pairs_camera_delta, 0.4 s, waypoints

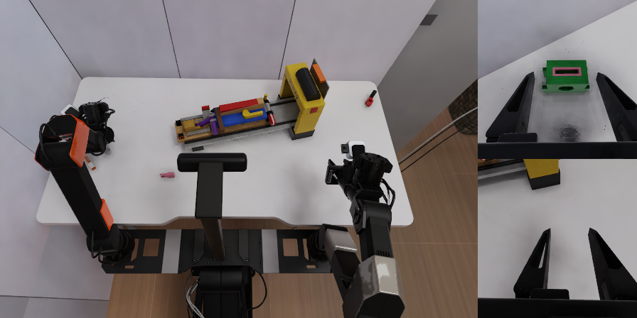R 283 9 822, -1 -44 90, 100 1 2, 40. L -558 -111 1006, -74 -19 64, 52 -77 38, 67. Camera 896, 2 -46 -89

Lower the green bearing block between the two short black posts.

R: position x=+0 y=+0 z=-1 rotation rx=-0.6 ry=-0.1 rz=-0.5 | L: position x=-6 y=+0 z=+7 rotation rx=-0.2 ry=-0.1 rz=-0.1 grip=-37
